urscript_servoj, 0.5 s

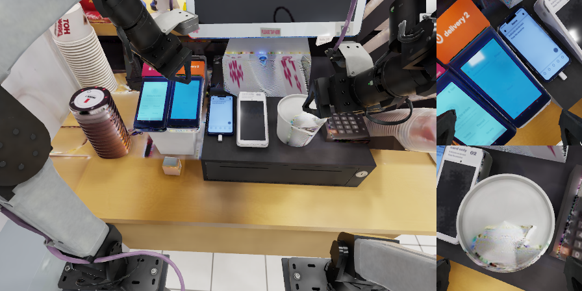R joints -6 65 65 -59 -19 -15, 277 -201 240, 51 28 -81, 30 -94 -14, 82. L joints -12 95 101 -75 13 29, 350 117 271, 30 -29 -91, -69 -73 0, 83. Camera -83 -1 561, 62 4 -79, 3 -100 -2
servoj([-0.0963, 1.1366, 1.1268, -1.0280, -0.3366, -0.2654]) # right
rq_move(22) # right
servoj([-0.2136, 1.6538, 1.7593, -1.3030, 0.2185, 0.4999]) # left
rq_move(20) # left

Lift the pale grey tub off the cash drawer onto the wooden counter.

servoj([-0.2064, 1.0667, 0.9914, -0.9044, -0.5216, -0.4548]) # right
servoj([-0.3597, 1.7790, 1.8405, -1.2605, 0.3028, 0.6422]) # left
rq_move(22) # left
